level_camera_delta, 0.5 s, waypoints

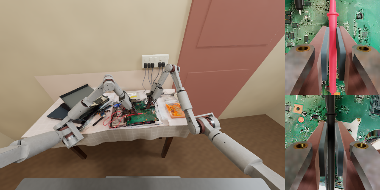R 36 533 505, -37 92 -12, -28 1 96, 7. L -48 535 447, 39 92 8, 17 1 -99, 7. Base. Head 0 39. Camera 579, 0 64 77, 100 0 0

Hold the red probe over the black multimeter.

R501504500500499500493 L502503499500500500493 B500500500
